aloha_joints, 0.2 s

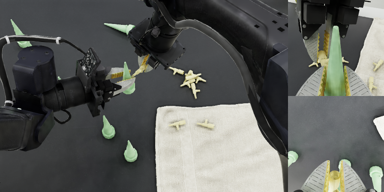R joints 31 121 107 -67 -14 72, 371 -8 150, 3 28 -96, -66 -72 -23, 9. L joints -14 95 32 40 47 16, 332 33 167, 39 -88 -26, -91 -41 1, 17. Camera -15 1 716, 48 0 -88, -4 -100 -2
[-0.251, 1.654, 0.563, 0.703, 0.818, 0.272, 0.19, 0.545, 2.112, 1.874, -1.168, -0.237, 1.264, 0.10]

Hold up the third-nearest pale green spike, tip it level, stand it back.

[-0.251, 1.654, 0.563, 0.703, 0.818, 0.272, 0.00, 0.547, 2.088, 1.864, -1.160, -0.231, 1.261, 0.00]
